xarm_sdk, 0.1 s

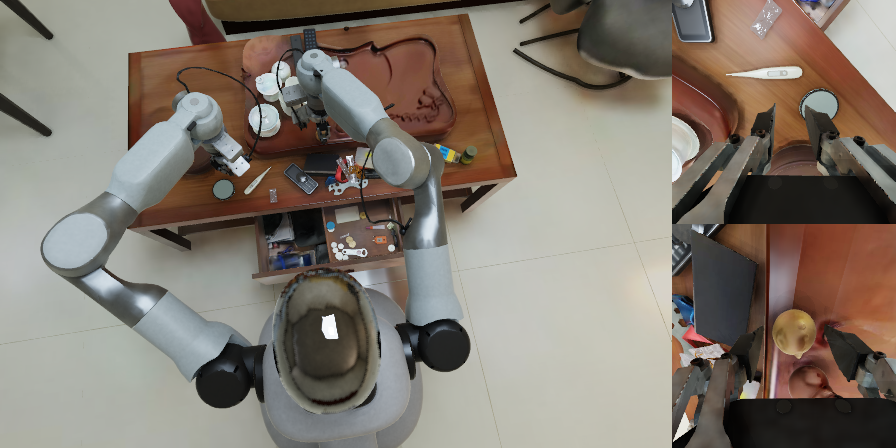R 641 -49 361, -1 -1 -100, 100 8 -1, 58. L 530 219 409, 0 0 -100, -64 77 0, 28. Camera 71 -14 1398, 25 -4 -97, -14 -99 0
right.set_servo_cartesian([641.4, -49.0, 361.1, -179.5, 0.3, 94.7])
right.set_gripper_position(535)
left.set_servo_cartesian([530.3, 219.2, 408.7, -180.0, -0.1, -140.5])
left.set_gripper_position(258)

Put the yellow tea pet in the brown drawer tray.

right.set_servo_cartesian([642.4, -52.2, 358.9, -180.0, 0.3, 94.7])
right.set_gripper_position(208)
left.set_servo_cartesian([530.3, 219.2, 408.7, -180.1, -0.2, -140.5])
left.set_gripper_position(254)
